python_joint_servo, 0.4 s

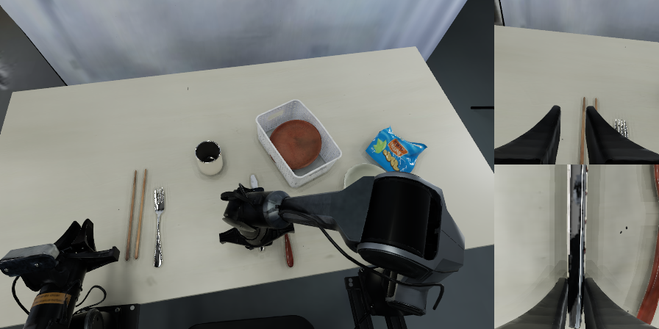R joints 63 110 -57 -1 52 63, 141 -57 23, -6 -17 -98, -3 -99 17, 11. L joints 9 4 -1 -21 23 17, 181 291 177, 95 0 -31, 2 -100 8, 16. Camera -8 -2 718, 46 -6 -89, -14 -99 0
right.servo_j([1.091, 1.924, -1.003, -0.013, 0.908, 1.093])
right.gripper.move(0.011)
left.servo_j([0.159, 0.073, -0.014, -0.375, 0.405, 0.288])
left.gripper.move(0.016)

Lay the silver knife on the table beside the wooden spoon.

right.servo_j([1.093, 1.927, -0.988, 0.004, 0.905, 1.091])
right.gripper.move(0.000)
left.gripper.move(0.017)
